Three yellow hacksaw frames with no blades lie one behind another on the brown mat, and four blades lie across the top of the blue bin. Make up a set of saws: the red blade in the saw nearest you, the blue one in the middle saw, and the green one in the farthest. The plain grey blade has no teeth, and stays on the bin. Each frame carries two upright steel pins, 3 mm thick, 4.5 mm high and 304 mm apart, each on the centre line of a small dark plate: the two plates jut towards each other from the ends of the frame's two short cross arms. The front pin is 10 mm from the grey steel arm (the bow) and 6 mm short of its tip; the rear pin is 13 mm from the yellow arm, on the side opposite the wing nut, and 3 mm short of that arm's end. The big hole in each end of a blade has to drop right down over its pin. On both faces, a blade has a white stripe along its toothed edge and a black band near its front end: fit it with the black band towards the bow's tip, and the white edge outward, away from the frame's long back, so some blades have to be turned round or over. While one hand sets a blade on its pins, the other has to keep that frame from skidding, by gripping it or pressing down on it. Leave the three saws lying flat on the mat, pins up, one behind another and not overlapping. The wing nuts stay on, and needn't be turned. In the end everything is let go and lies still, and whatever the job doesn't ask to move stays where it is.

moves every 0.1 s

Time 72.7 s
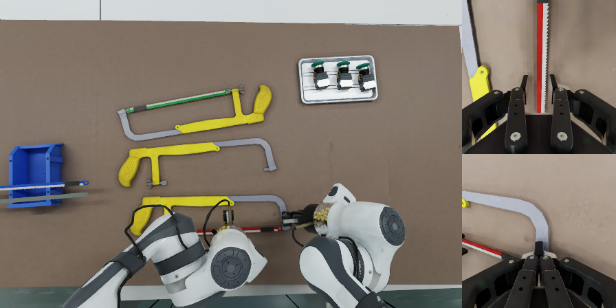C585 R544721223459591496591541512001e603584145 L504720213500600500505500400031e415591163

R501467505 L457455506
R502470505 L459464504
R504472508 L453470503
R505475509 L449475501
R505475512 L444477502
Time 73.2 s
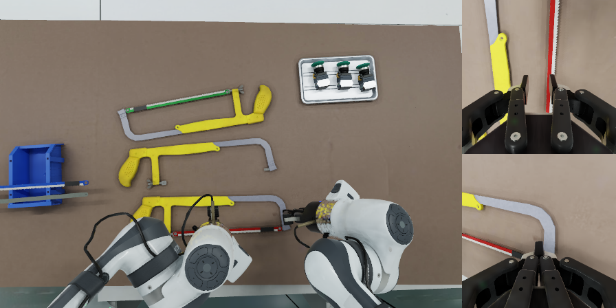C585 R543714226459591496590541513001e605584142 L493709217500600501505501400031e409588153

R504478510 L452481501
R505479511 L451481501
R505480511 L450481500
R506481513 L445481501
R506483511 L453484499
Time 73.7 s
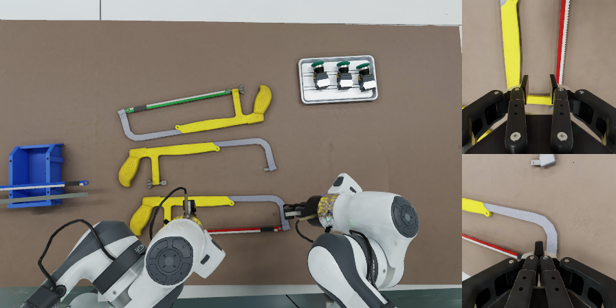C585 R543710230458591497590542513001e605584142 L479703221499600501505501400031e403586144

R506485513 L452484499
R507486514498501499500 L450485499
R507487516497501498500 L446485500
R507490514497501498500 L454488498
R507492516497501498500 L453489498
